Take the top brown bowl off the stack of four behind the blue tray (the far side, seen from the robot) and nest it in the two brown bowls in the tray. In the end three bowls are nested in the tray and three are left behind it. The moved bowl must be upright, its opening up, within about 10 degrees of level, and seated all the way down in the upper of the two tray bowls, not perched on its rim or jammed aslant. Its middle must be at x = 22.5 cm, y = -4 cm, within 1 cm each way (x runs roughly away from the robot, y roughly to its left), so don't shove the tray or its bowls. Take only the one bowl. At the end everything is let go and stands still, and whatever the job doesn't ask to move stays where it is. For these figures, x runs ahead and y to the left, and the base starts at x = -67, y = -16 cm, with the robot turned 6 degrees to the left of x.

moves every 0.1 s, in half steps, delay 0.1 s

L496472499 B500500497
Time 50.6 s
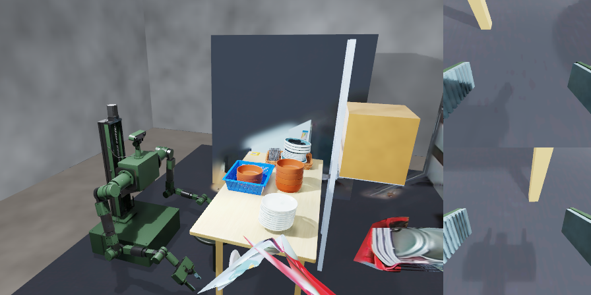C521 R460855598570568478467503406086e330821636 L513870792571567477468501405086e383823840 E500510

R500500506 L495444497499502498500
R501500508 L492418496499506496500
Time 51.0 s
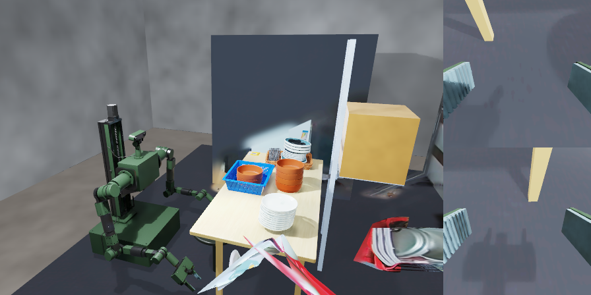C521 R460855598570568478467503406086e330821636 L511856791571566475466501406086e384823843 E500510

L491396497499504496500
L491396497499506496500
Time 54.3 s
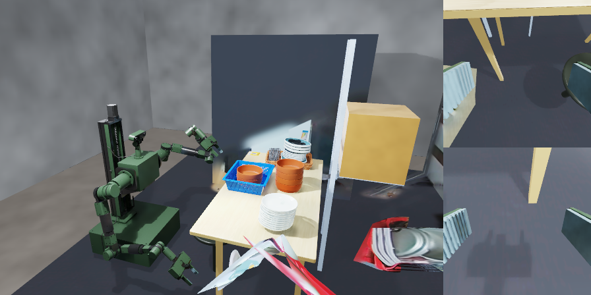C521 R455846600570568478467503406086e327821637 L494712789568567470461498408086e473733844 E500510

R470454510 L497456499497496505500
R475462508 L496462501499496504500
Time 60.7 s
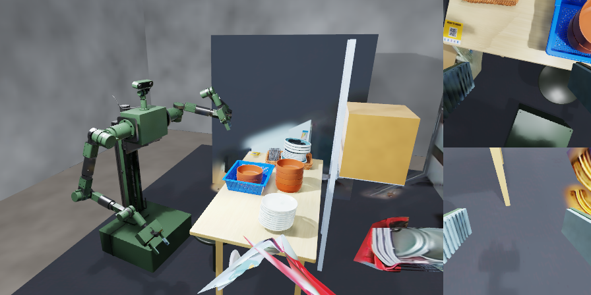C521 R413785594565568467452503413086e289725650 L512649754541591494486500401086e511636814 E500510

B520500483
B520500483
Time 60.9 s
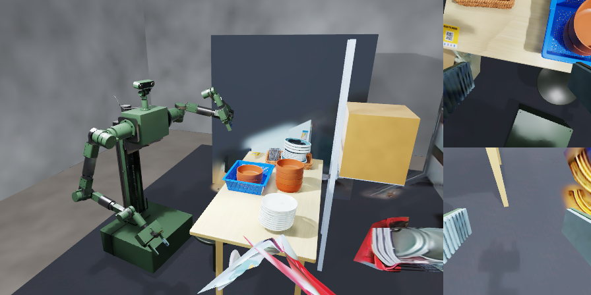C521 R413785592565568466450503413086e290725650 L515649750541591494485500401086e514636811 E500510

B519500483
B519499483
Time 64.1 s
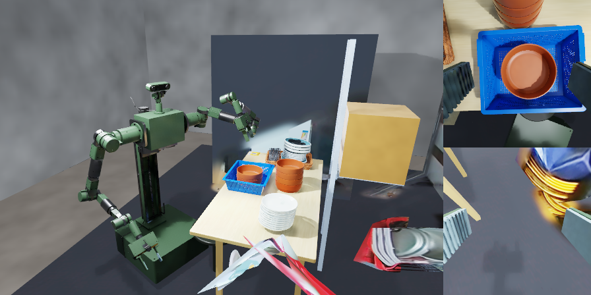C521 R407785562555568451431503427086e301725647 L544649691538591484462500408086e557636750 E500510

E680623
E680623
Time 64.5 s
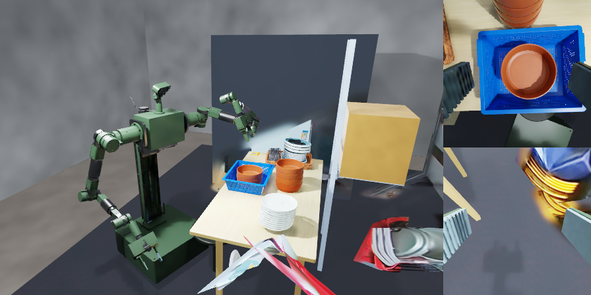C521 R407785562555568451431503427086e301725647 L544649691538591484462500408086e557636750 E527532

E514502
hold
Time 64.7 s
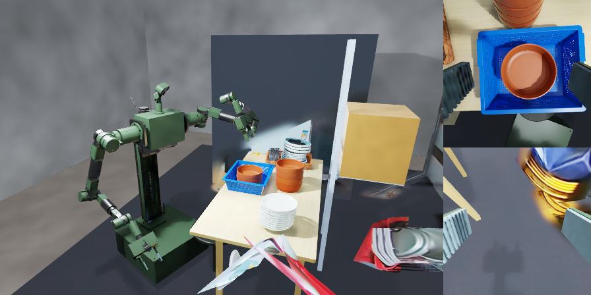C521 R407785562555568451431503427086e301725647 L544649691538591484462500408086e557636750 E536534

hold
L506502495e500500502
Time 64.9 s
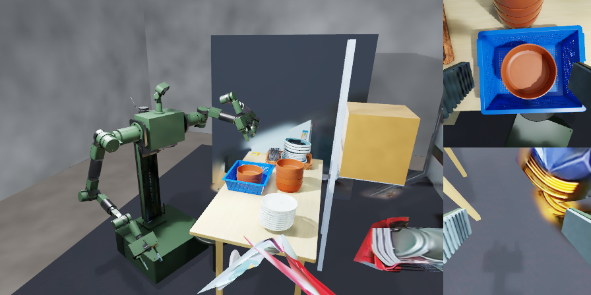C521 R407785562555568451431503427086e301725647 L544649691538591484462500408086e557636750 E536534

L522510481501500506500e503504510
L550522464499500510500e504508522
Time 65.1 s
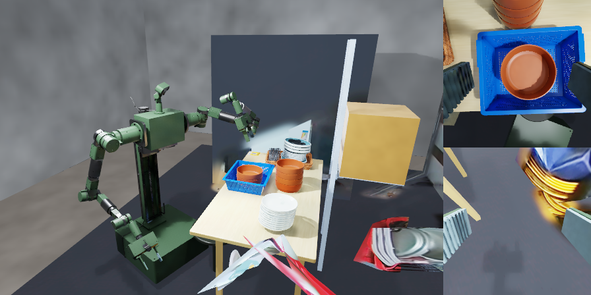C521 R407785562555568451431503427086e301725647 L545649690537591484461500408086e557636751 E536534

L580534455497500512500e507512531
L610544456497498510500e506514538
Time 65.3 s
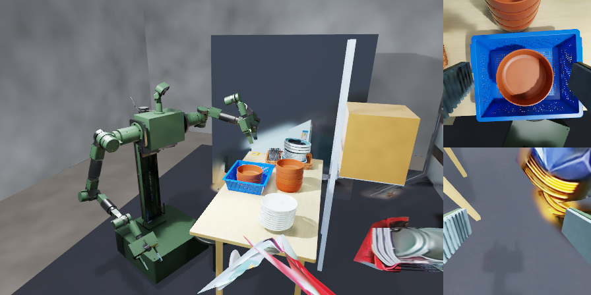C521 R407785562555568451431503427086e301725647 L552652685533593483461497408086e558637753 E536534

L639552465497498506500e507514542
L661558482498496500500e507514546
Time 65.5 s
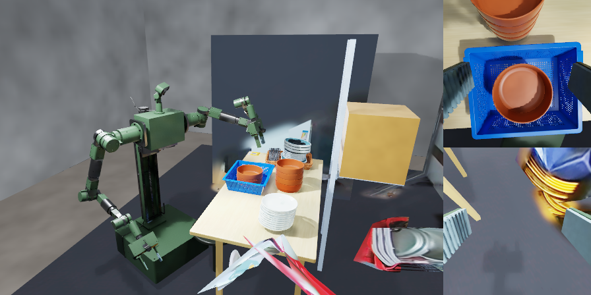C521 R407785562555568451431503427086e301725647 L565657681530594482461495408086e559638757 E536534

L672562505499496494500e505514544
L670562526501498492500e505514544
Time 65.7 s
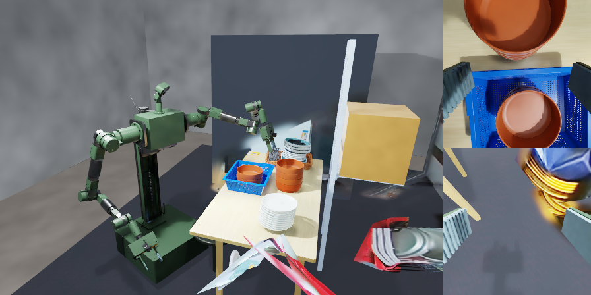C521 R407785562555568451431503427086e301725647 L583664679531593482461495408086e559640762 E536534

L649554540503496490500e502510538
L613540542505498489500e501506528
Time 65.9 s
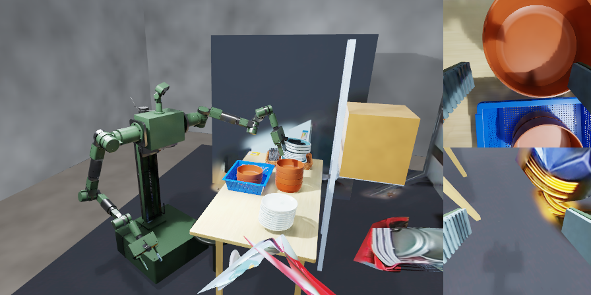C521 R407785562555568451431503427086e301725647 L601670682534592482461497408086e560641766 E536534

L568524529503500494500e500504516
L523508512e501500506
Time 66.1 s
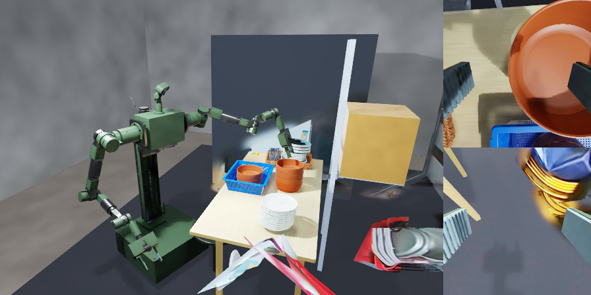C521 R407785562555568451431503427086e301725647 L611674686537591484462500408086e560642769 E536534

L504502502
hold
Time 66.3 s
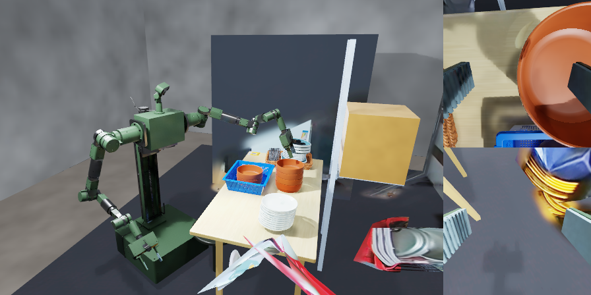C521 R407785562555568451431503427086e301725647 L613675687538591484462500408086e560642770 E536534

hold
hold
L500508500500498500460
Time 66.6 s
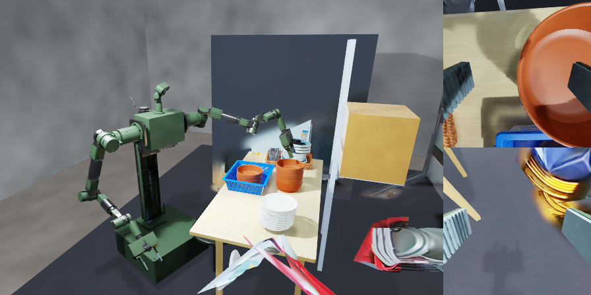C521 R407785562555568451431503427086e301725647 L613675687538591484462500408086e560642770 E536534

L502516498500500500460
L504518498500500502470
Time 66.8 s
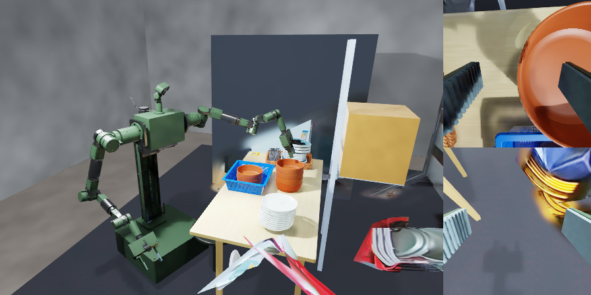C521 R407785562555568451431503427086e301725647 L613676687538591484462500407060e560643770 E536534

L502518498500500502487e494538483
L502512498500500500494e492542481
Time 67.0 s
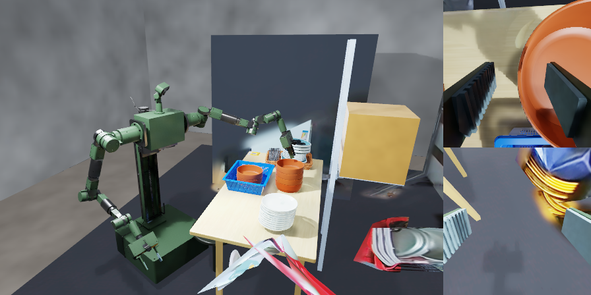C521 R407785562555568451431503427086e301725647 L614678687538591484463500407043e559645769 E536534

L498516498
L500514500
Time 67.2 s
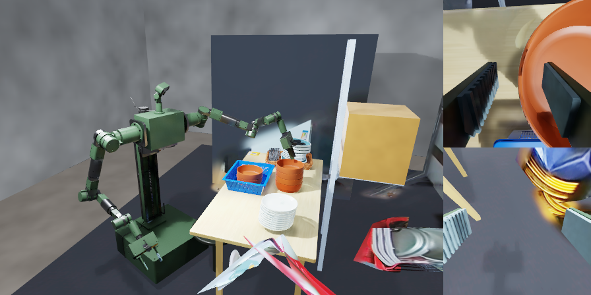C521 R407785562555568451431503427086e301725647 L614679687537591484463499407040e559649768 E536534

L502510500
L500510500e495524487
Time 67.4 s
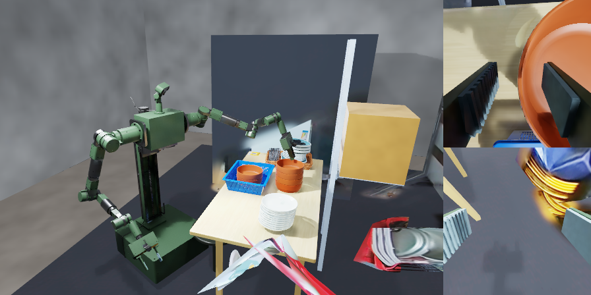C521 R407785562555568451431503427086e301725647 L614681687537591485463500407039e559650768 E536534

L500510500e492528485
L498512498
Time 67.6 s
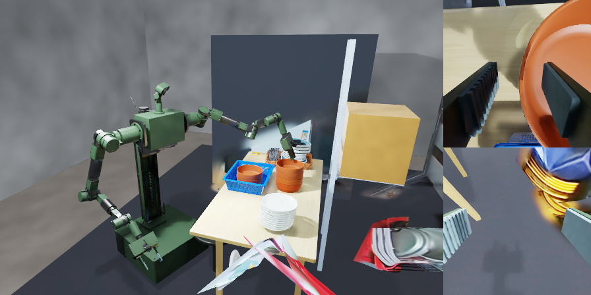C521 R407785562555568451431503427086e301725647 L615682687538591484463499407039e558652767 E536534

L500508498
L500508498
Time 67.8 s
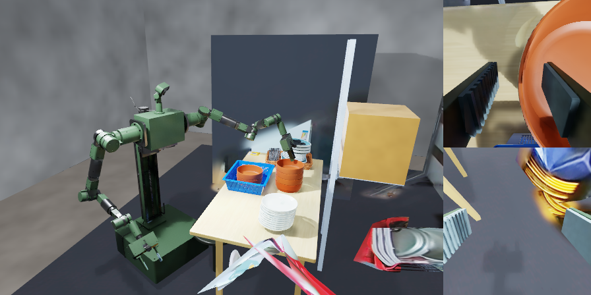C521 R407785562555568451431503427086e301725647 L614683687538591485463500407039e558653766 E536534

L500508500
L500508500e495520489
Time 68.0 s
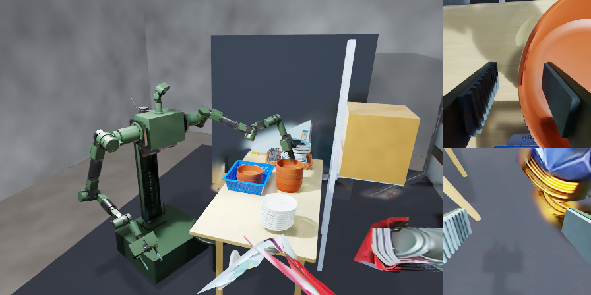C521 R407785562555568451431503427086e301725647 L614683687537591485463500407039e558654766 E536534

L500508500e493522487
L498510500
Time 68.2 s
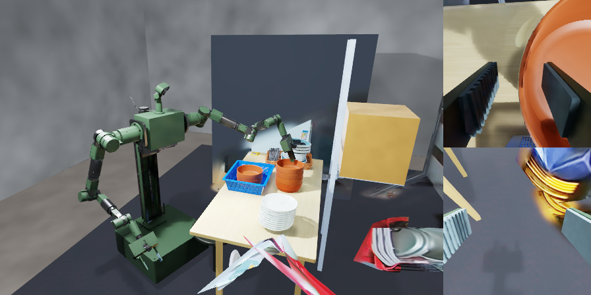C521 R407785562555568451431503427086e301725647 L615684687538591484463499407039e557656766 E536534

L500508500
L500508500
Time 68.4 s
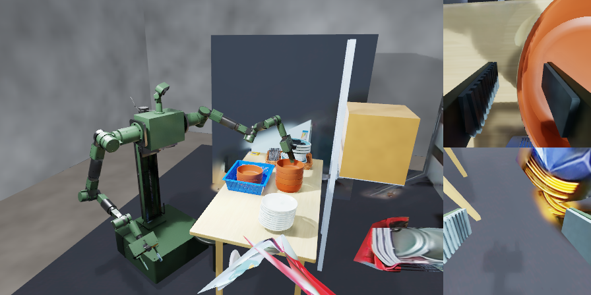C521 R407785562555568451431503427086e301725647 L614685687538591484463500407039e557657765 E536534

L500506500
L500504500
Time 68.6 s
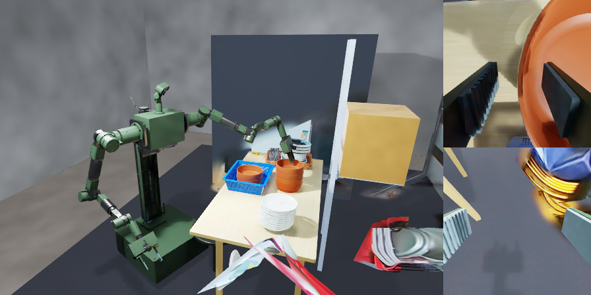C521 R407785562555568451431503427086e301725647 L614686687537592485463500407039e557658765 E536534

L500502500500500500461e495512490
L500500500500500500461e495510490
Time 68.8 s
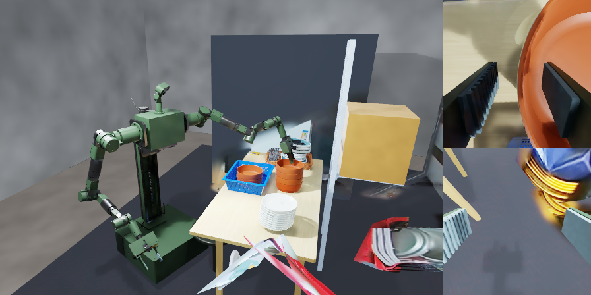C521 R407785562555568451431503427086e301725647 L615686687538591485463500407030e556658765 E536534

L498502498500500500479
L500500500500500500490
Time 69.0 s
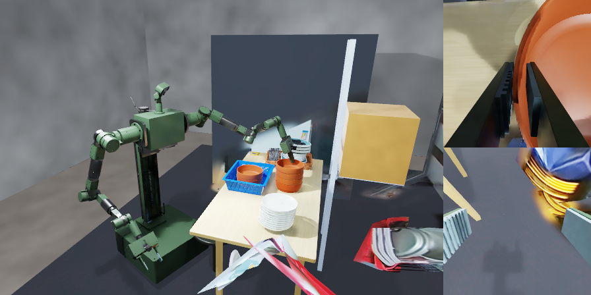C521 R407785562555568451431503427086e301725647 L615686687538591484463499407011e556659764 E536534

L500500500500500500490
L500500500500500500490
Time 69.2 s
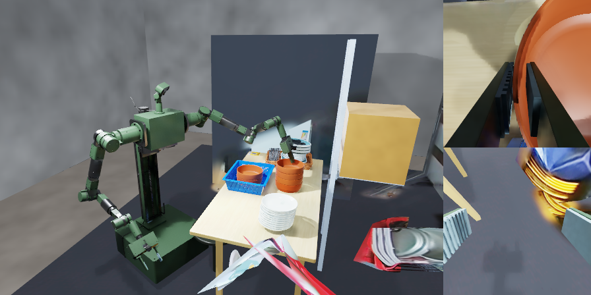C521 R407785562555568451431503427086e301725647 L615686687538591484463499407011e556659764 E536534

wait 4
L500490500
L500480500
L500468500
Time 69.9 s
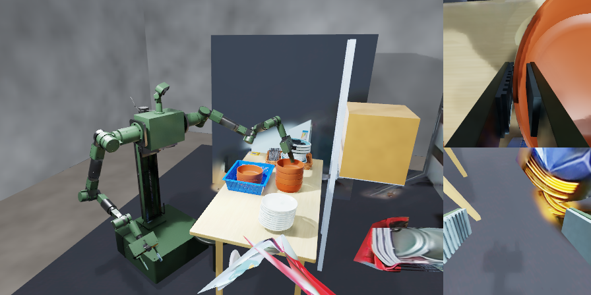C521 R407785562555568451431503427086e301725647 L615686687538591485463500407011e556659764 E536534

L500460500
L486450502
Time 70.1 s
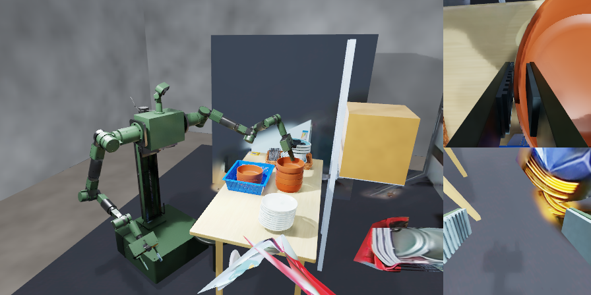C521 R407785562555568451431503427086e301725647 L614682688538591485463500407011e557657764 E536534

L474446505e500490484
L459442508e498496484
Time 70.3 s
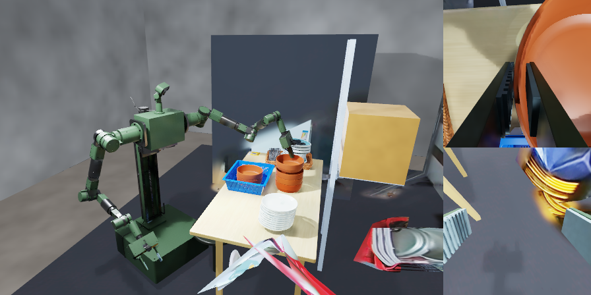C521 R407785562555568451431503427086e301725647 L612677688537592485463500407011e557655763 E536534

L445440512
L469466507
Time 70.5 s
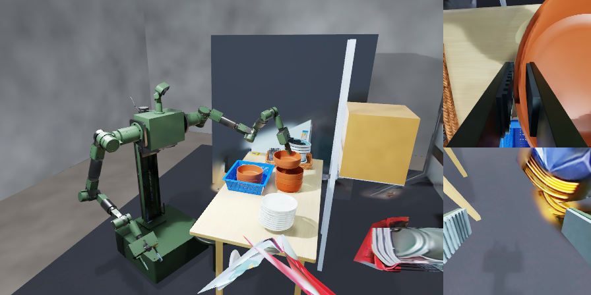C521 R407785562555568451431503427086e301725647 L607671689538591485463500407011e557655761 E536534

L494492501
hold
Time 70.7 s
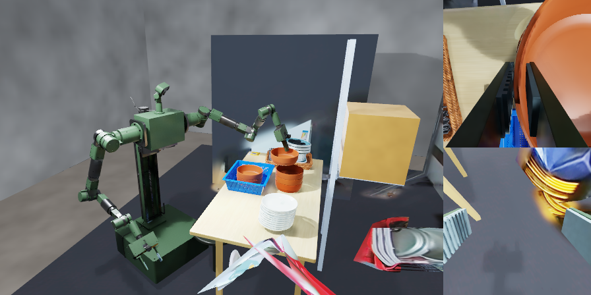C521 R407785562555568451431503427086e301725647 L604668690537591485462500407011e557654761 E536534

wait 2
L494500501e500500502
L474506501e499508508
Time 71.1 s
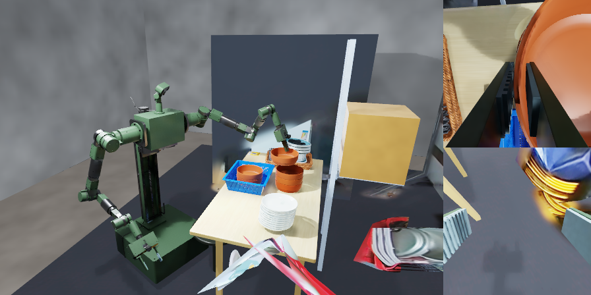C521 R407785562555568451431503427086e301725647 L604668690537591485463500407011e557654761 E536534

L448516502500498498490e498516518
L424528506500498496490e497524526
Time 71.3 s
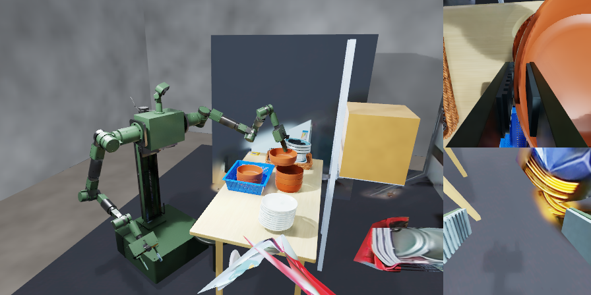C521 R407785562555568451431503427086e301725647 L600669689538591484463499407011e557655762 E536534

L405536512e496530535
L392542522498500500490e494530537
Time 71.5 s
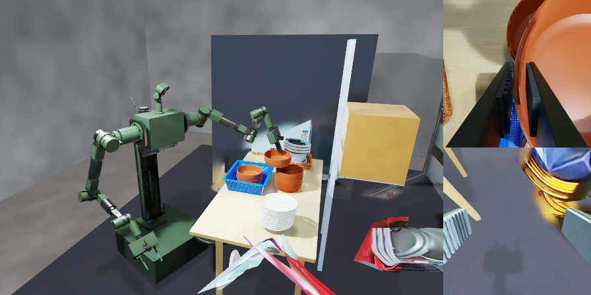C521 R407785562555568451431503427086e301725647 L591672690540590484464499407011e556658765 E536534

L383546531e494532541
L382548539e492528539
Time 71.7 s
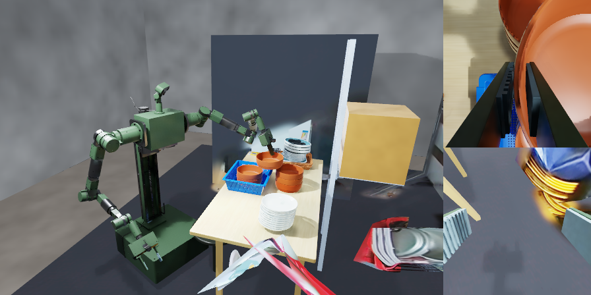C521 R407785562555568451431503427086e301725647 L578676692540590483464498407011e556662769 E536534

L390544544500504502490e492526537
L406536544500504504490e494522533
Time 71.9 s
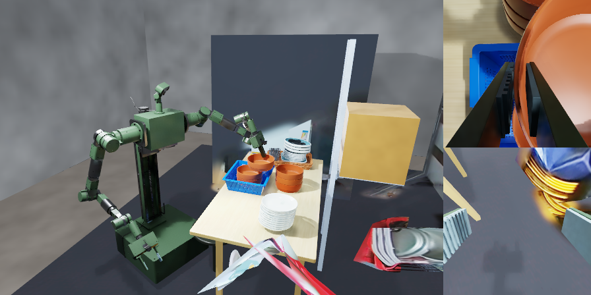C521 R407785562555568451431503427086e301725647 L565682696539590483464498407011e555664773 E536534

L428526538e495514525
L456516525500502502490e496508515
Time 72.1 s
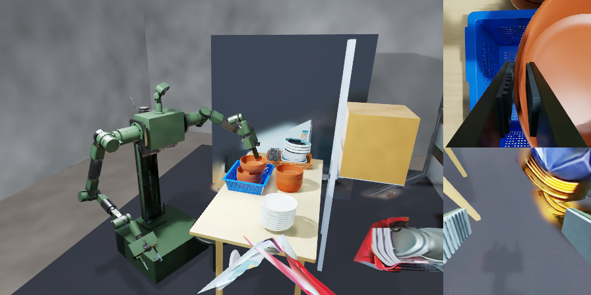C521 R407785562555568451431503427086e301725647 L556685701537591482463497407011e554667776 E536534

L485506510e499504508
hold
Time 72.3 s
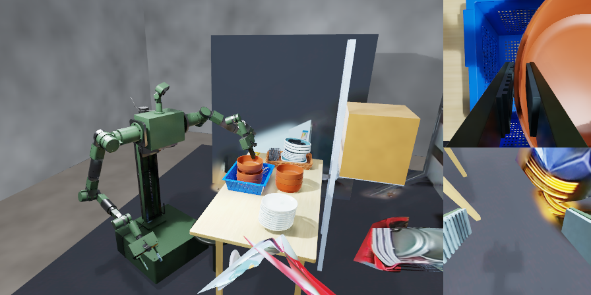C521 R407785562555568451431503427086e301725647 L552687703537591482462497408011e554667777 E536534

hold
hold
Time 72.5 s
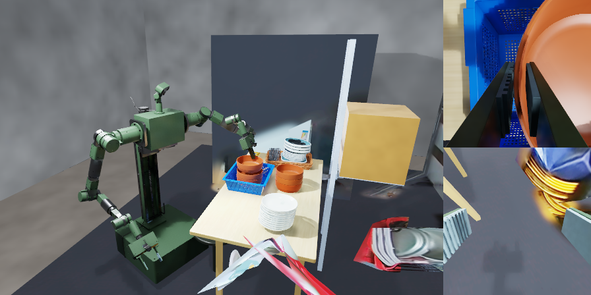C521 R407785562555568451431503427086e301725647 L552687703537591482462497408011e554667777 E536534

hold
L502506500
L502512500
L502512502e509472527
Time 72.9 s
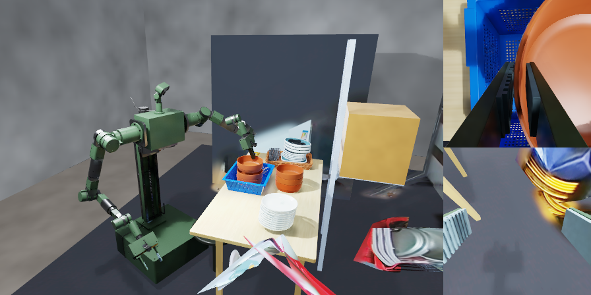C521 R407785562555568451431503427086e301725647 L553687703537591482462497407011e554667778 E536534

L502510500e511462531
L504508502
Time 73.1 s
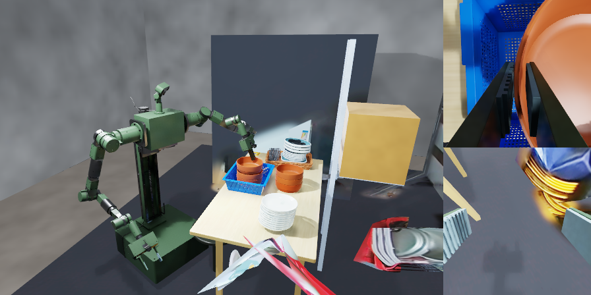C521 R407785562555568451431503427086e301725647 L552689703537591483462498407011e555665781 E536534

L502504502
L500506500
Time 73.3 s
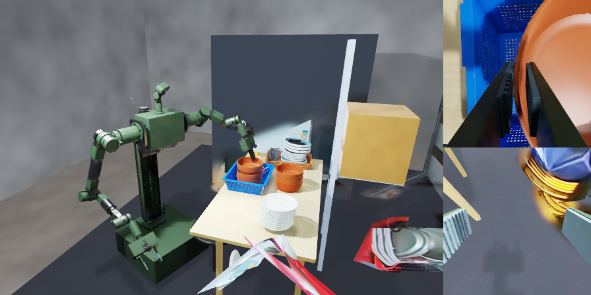C521 R407785562555568451431503427086e301725647 L553690703537591483462498407011e555664782 E536534

L500508500e503486512
L500508500e504484514
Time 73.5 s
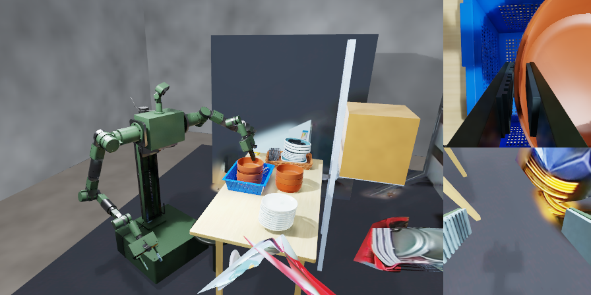C521 R407785562555568451431503427086e301725647 L553691703537591483462498407011e555663783 E536534

L502506502
L502506500
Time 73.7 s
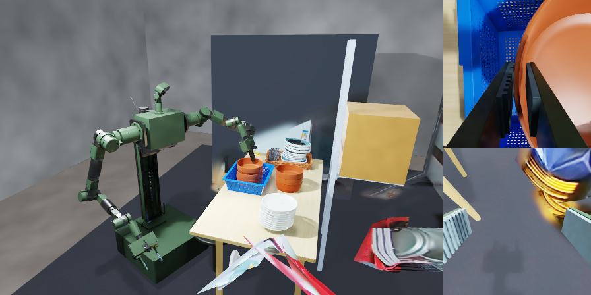C521 R407785562555568451431503427086e301725647 L553691703537591483462498407011e556662784 E536534

L502506500
L500508500
